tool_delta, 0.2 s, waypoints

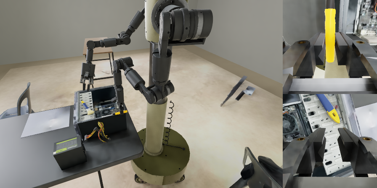R -434 618 974, -18 91 -37, -98 -20 -3, 19. L -138 668 764, 0 100 0, -33 0 94, 15. Base. Camera 876, 0 56 83, 100 0 0

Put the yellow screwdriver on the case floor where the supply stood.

R500500500500500500501 L506511497500500500485 B500500500
